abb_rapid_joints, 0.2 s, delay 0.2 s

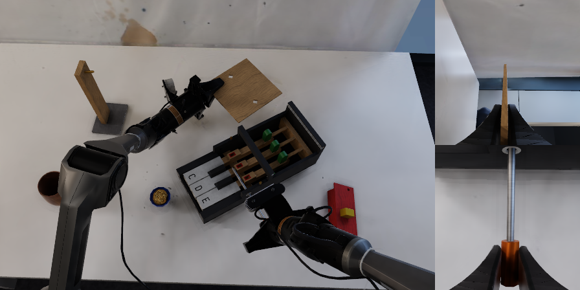R joints 42 83 -35 -11 27 25, 205 -102 77, 31 18 -93, 51 -86 0, 14. L joints -17 141 -87 39 -59 -115, 561 25 123, 67 -74 1, -1 1 100, 4. Camera -7 6 875, 46 2 -89, 3 -100 0
T_ROB_R: MoveAbsJ [42.3,82.6,-34.9,-11.0,26.8,25.1], vmax, fine, tool0;
T_ROB_R: g_MoveTo 13.9;
T_ROB_L: MoveAbsJ [-17.5,141.0,-87.1,38.6,-59.2,-115.3], vmax, fine, tool0;
T_ROB_L: g_MoveTo 3.9;

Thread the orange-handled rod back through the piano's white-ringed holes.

T_ROB_R: MoveAbsJ [40.4,87.3,-40.0,-10.1,26.6,22.0], vmax, fine, tool0;
T_ROB_R: g_MoveTo 11.8;
T_ROB_L: g_MoveTo 0.0;
